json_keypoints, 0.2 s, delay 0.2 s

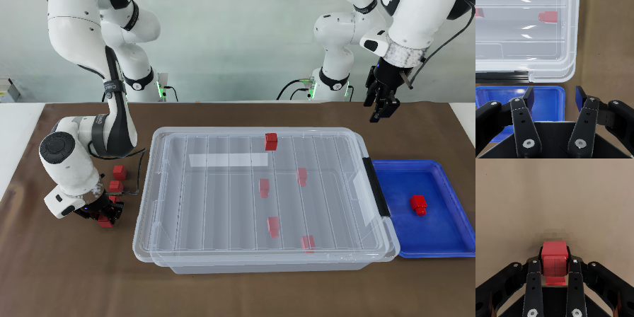R 652 -394 33, 0 -2 -100, -3 -100 2, 31. L 482 335 304, 0 0 -100, -100 0 0, 56. Camera 1062 -44 886, -59 4 -80, 2 100 3
{"right": {"points": [652.7, -391.9, 153.4, 653.0, -368.3, 32.9, 651.7, -419.7, 33.9]}, "left": {"points": [482.2, 335.0, 424.3, 444.1, 335.4, 304.3, 520.5, 335.2, 304.4]}}

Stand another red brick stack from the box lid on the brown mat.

{"right": {"points": [645.3, -394.2, 135.1, 644.6, -384.3, 15.1, 644.5, -404.3, 15.1]}, "left": {"points": [482.1, 334.8, 424.3, 444.1, 335.3, 304.3, 520.3, 335.0, 304.3]}}
